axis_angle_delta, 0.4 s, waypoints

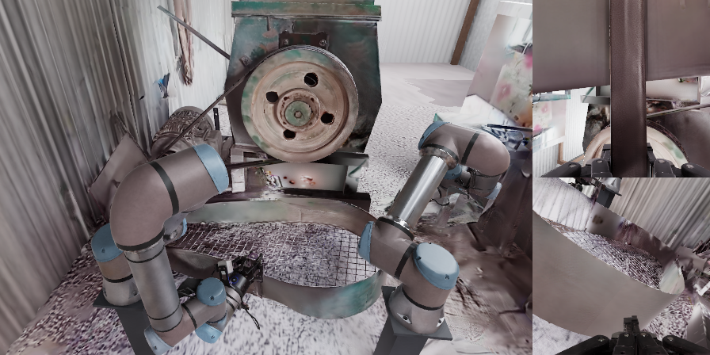R 582 -530 450, -18 90 -39, 82 36 45, 0. L 159 57 522, 94 -34 2, 34 94 -3, 33. Camera -596 -49 1368, 83 8 -55, 9 -100 1

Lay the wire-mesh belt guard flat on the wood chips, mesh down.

right position: 0.0 0.0 -0.1
left position: -0.2 0.0 -0.2; rotation: -0.42 -0.90 -0.05 0.7; gripper: 0.0
